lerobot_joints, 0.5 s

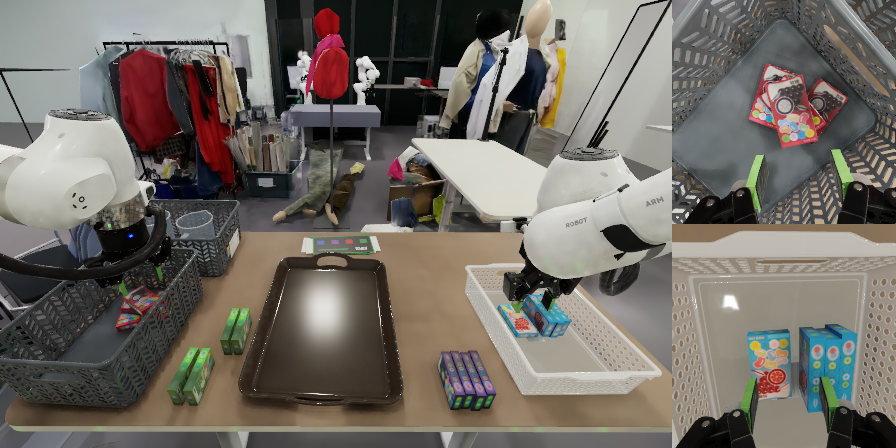R joints -2 -12 4 -149 -11 144 11, 449 -417 61, 9 -13 -99, 2 -99 13, 58. L joints 10 -18 -13 -146 7 135 -56, 452 407 112, 11 14 -99, 76 -65 -1, 58. Camera -17 0 532, 86 0 -51, 1 -100 0
{"right_j1.pos": -2.1, "right_j2.pos": -11.6, "right_j3.pos": 4.1, "right_j4.pos": -149.4, "right_j5.pos": -11.1, "right_j6.pos": 143.8, "right_j7.pos": 10.8, "right_grip.pos": 69, "left_j1.pos": 10.0, "left_j2.pos": -17.8, "left_j3.pos": -13.1, "left_j4.pos": -145.7, "left_j5.pos": 6.8, "left_j6.pos": 135.0, "left_j7.pos": -56.0, "left_grip.pos": 68}

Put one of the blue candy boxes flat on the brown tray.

{"right_j1.pos": 0.5, "right_j2.pos": -15.8, "right_j3.pos": 1.9, "right_j4.pos": -151.6, "right_j5.pos": -2.9, "right_j6.pos": 142.3, "right_j7.pos": 5.0, "right_grip.pos": 69, "left_j1.pos": 10.0, "left_j2.pos": -17.8, "left_j3.pos": -13.1, "left_j4.pos": -145.7, "left_j5.pos": 6.8, "left_j6.pos": 135.0, "left_j7.pos": -56.0, "left_grip.pos": 68}
